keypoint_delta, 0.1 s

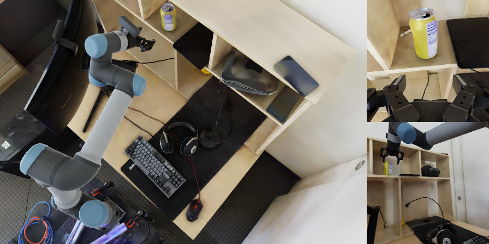R -156 1077 750, 53 62 58, 70 6 -71, 75. Camera 1644, 0 95 32, 100 0 0

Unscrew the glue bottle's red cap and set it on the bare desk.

R437553465540525449463536466
